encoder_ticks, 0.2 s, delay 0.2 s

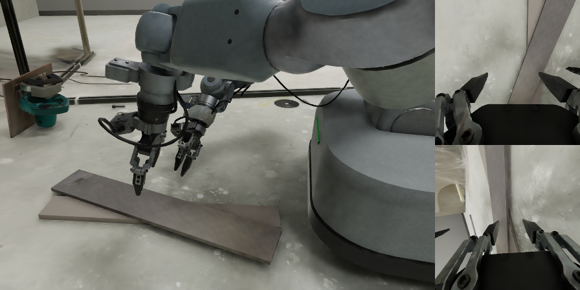R joints -48 69 -14 66 87 -40 1, 409 39 71, 18 74 -65, -9 -64 -76, 53. L joints 51 -36 6 -108 -114 42 -66, 393 283 200, 22 2 -98, 13 -99 1, 101. Camera 124 785 576, 20 -86 -47, -97 -22 0
1497,2829,1887,2798,3036,1589,2054,53,2633,1637,2120,824,753,2525,1291,101

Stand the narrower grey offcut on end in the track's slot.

1580,2893,1796,2652,3079,1622,1959,50,2543,1635,2200,861,687,2512,1260,101
